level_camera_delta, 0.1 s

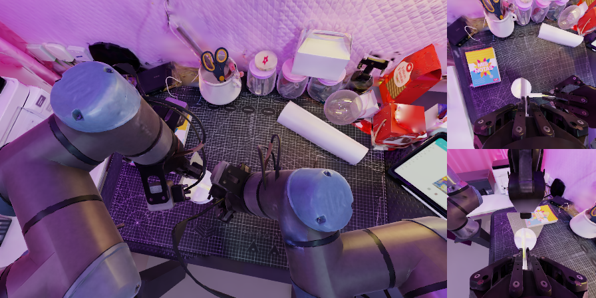R -62 562 90, -51 84 17, 40 6 91, 10. L -133 507 125, 8 100 -3, 91 -8 -40, 5. Camera 809, -9 94 33, 100 9 0

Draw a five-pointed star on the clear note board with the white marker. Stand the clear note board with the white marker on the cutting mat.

R513499530523500490490 L500500500500500500495
